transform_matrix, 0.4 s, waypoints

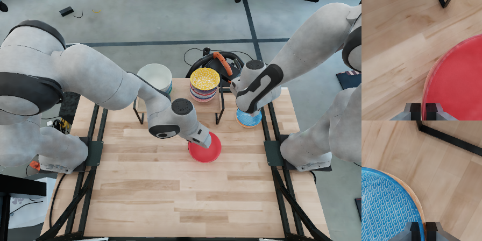R 239 -306 74, -10 -9 -99, 91 41 -12, 4. L 43 -29 110, -6 -12 -99, -50 -85 13, 5. Camera -244 2 920, 43 1 -90, -1 -100 -2
right matrix: -0.414 0.905 -0.096 0.239 0.909 0.407 -0.086 -0.306 -0.038 -0.123 -0.992 0.074; gripper: 0.004
left matrix: 0.863 -0.501 -0.060 0.043 -0.504 -0.855 -0.121 -0.029 0.009 0.135 -0.991 0.110; gripper: 0.005

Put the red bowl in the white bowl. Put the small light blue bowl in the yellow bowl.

right matrix: -0.346 0.930 -0.124 0.243 0.938 0.344 -0.042 -0.269 0.003 -0.131 -0.991 0.243; gripper: 0.000
left matrix: 0.861 -0.504 -0.067 0.100 -0.508 -0.854 -0.112 0.026 -0.001 0.131 -0.991 0.288; gripper: 0.000
